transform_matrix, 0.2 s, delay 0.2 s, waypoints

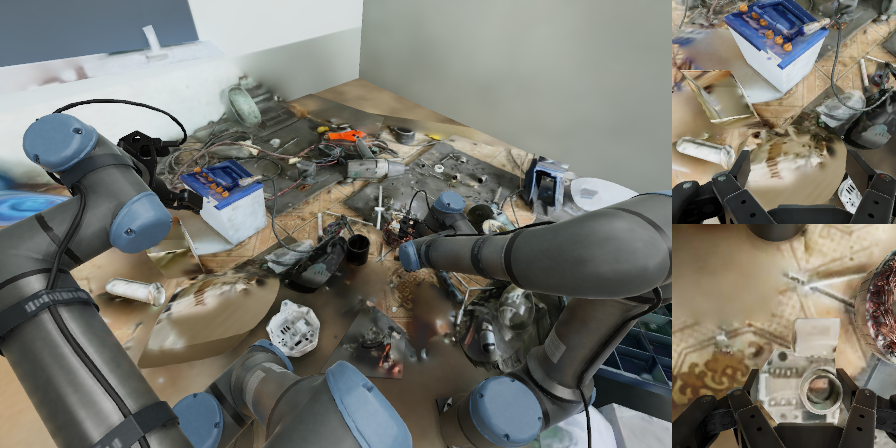R 487 -256 36, 7 17 -98, 92 -40 -1, 73. L 381 369 418, 49 -1 -87, -1 -100 0, 88. Camera -119 43 894, 68 -4 -73, -5 -100 1
right matrix: 0.395 0.916 0.068 0.487 0.900 -0.400 0.171 -0.256 0.184 -0.006 -0.983 0.036; gripper: 0.073
left matrix: 0.873 -0.009 0.488 0.381 -0.006 -1.000 -0.007 0.369 0.488 0.003 -0.873 0.418; gripper: 0.088

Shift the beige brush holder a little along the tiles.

right matrix: 0.385 0.920 0.070 0.492 0.904 -0.392 0.173 -0.224 0.187 -0.003 -0.982 0.052; gripper: 0.033
